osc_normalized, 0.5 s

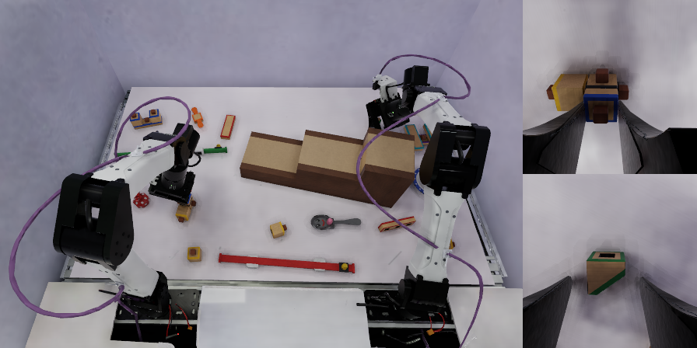R 549 -335 19, 48 27 -83, 43 -90 -4, 69. L 277 272 48, 5 33 -94, 99 -16 -1, 31. Camera -110 32 836, 51 2 -86, 1 -100 -2

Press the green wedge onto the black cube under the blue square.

[0.023, 0.009, -0.031, -0.007, -0.002, 0.011, -0.71, 0.000, 0.000, 0.000, 0.000, 0.000, 0.000, 1.00]
